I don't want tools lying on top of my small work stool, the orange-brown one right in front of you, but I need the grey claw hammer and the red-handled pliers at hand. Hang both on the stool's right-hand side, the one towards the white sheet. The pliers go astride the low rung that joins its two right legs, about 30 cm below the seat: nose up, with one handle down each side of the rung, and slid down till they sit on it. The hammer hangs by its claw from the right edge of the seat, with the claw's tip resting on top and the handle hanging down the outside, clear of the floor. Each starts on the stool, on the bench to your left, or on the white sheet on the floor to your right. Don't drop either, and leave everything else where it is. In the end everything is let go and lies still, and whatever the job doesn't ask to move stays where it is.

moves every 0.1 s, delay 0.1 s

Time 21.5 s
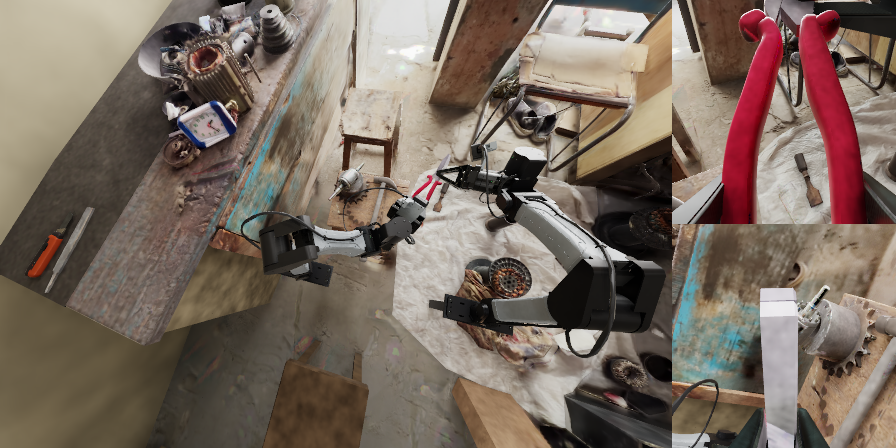C572 R566648333411520541535588533014 L553661316564522574576499434050

R497499504500502499487
R497499504500502499487
R497498503
R497498503
R498499502
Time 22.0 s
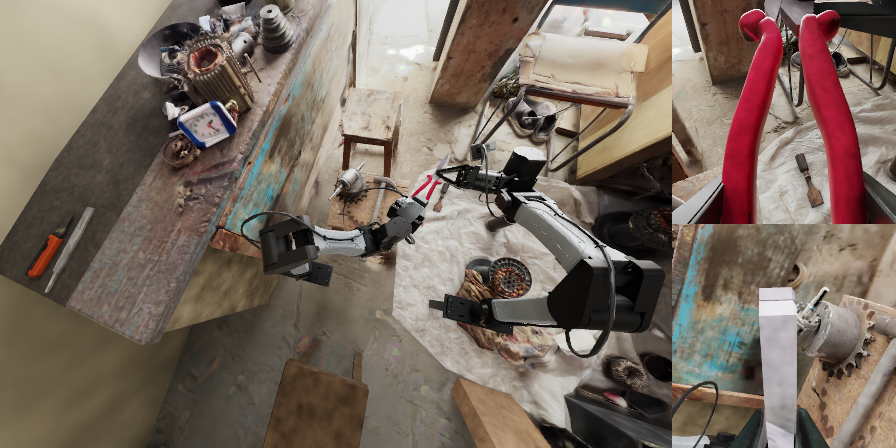C572 R565648333411520542535588533014 L552661316564522574576499435050

R499499502
L501500498
L502499498
L501500498
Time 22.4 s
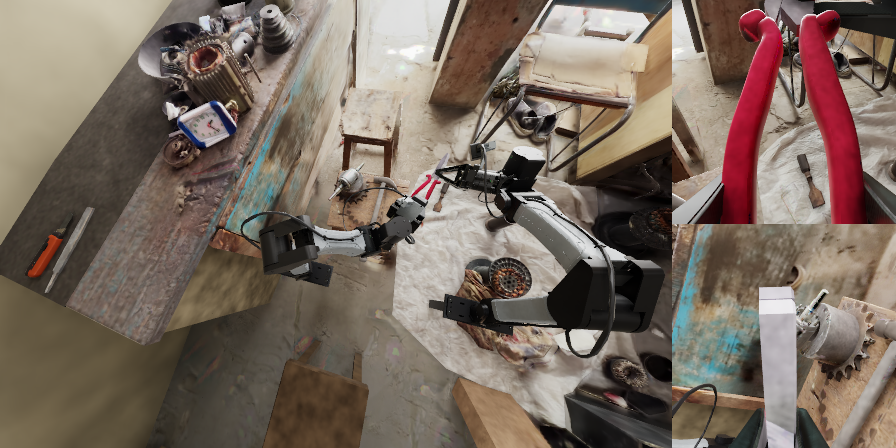C572 R565648334412520542536588533014 L552661316563522575576499436050

L501500498
hold
hold
hold
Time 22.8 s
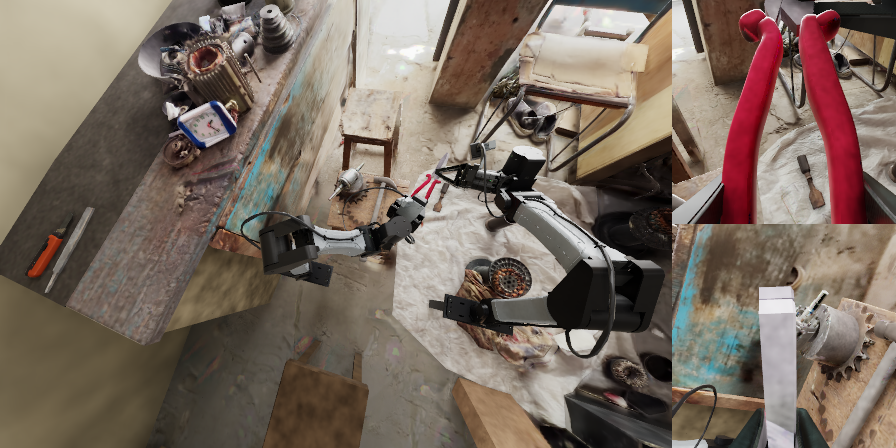C572 R565647334412520543536587533014 L552661316563521575577499436050

hold
L500500499500500500529
L500500500500500500529
L500501500500500500525
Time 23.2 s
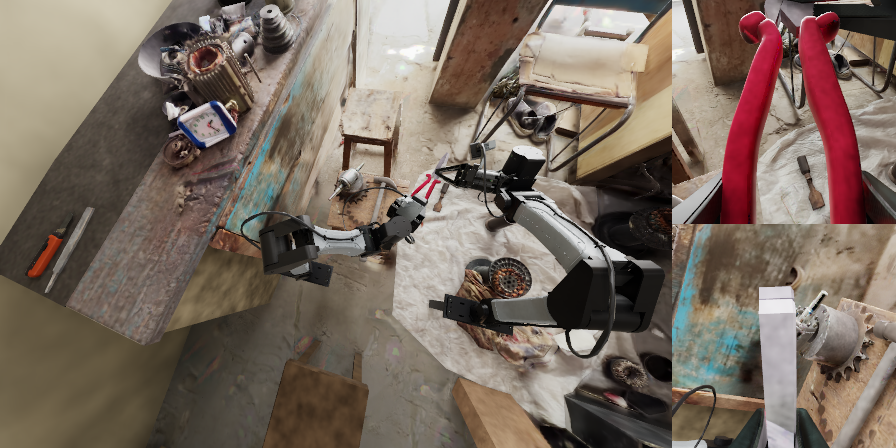C572 R565648334413522543537587531013 L552659317563520575577497436065

R501494497502498502490 L499509499499500504500
R501488496504498502490 L498515499498500507500
R501488496504497502490 L498515499498500507500
R499489495504497502490 L498514499498500506500
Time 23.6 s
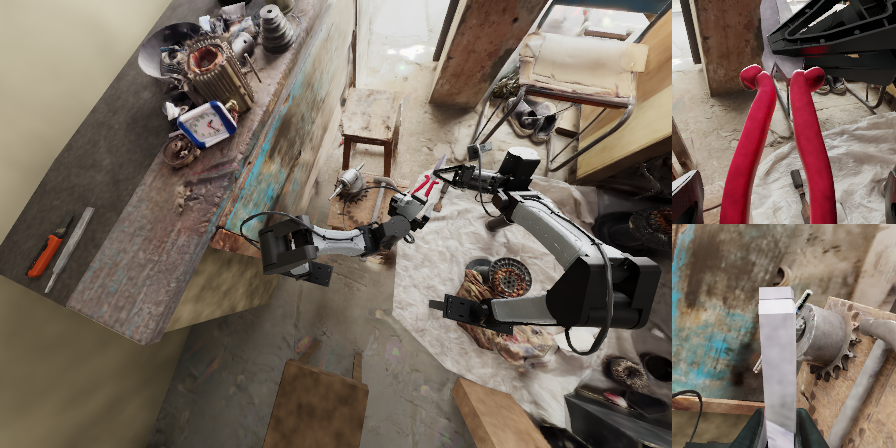C572 R565651335413524544539588529013 L553657317564517575576496436078

R498489495504497502490 L488508487499500505500
R499490496503498502490 L478502475499500504500
R500492497 L475486481501499506500
R501495498 L476474497502495510500
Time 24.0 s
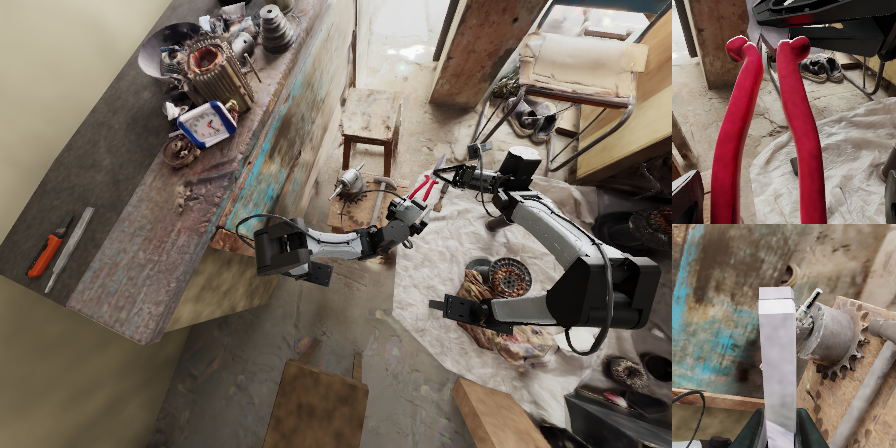C572 R564649334412521542537587533013 L550656309567519572574498432078

R501497498 L483467528502492516500
L488464550501490521500
R510517498503499499490 L479477562495489524500
R518534496508497498490 L469496558489491526500
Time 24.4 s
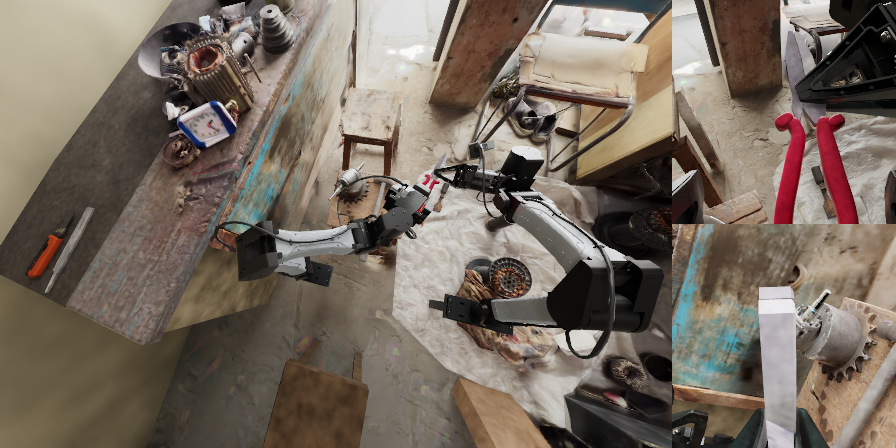C572 R564648333411520542536587535013 L547637323557522580581505441078

R527555491515495497490 L456522547480490526477
R530570488522492496490 L448537538473489524477
R526579487527490495490 L444545526469487520489
R520577487533489494490 L442548518466486516500
